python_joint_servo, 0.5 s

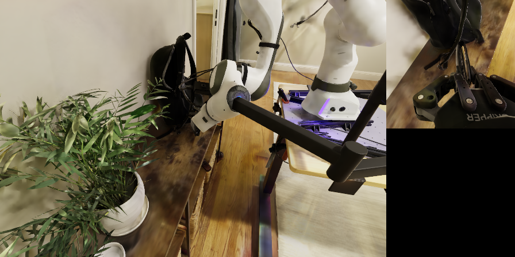R joints 17 36 19 -124 -82 120 -6, 495 179 172, 45 -59 -68, -88 -40 -23, 22. Camera 340 848 656, 20 -76 -62, -97 -26 0
arm.servo_j([0.296, 0.624, 0.339, -2.158, -1.431, 2.099, -0.112])
arm.gripper.move(0.022)

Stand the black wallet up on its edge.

arm.servo_j([0.413, 0.774, 0.270, -2.085, -1.753, 2.077, -0.258])
arm.gripper.move(0.000)
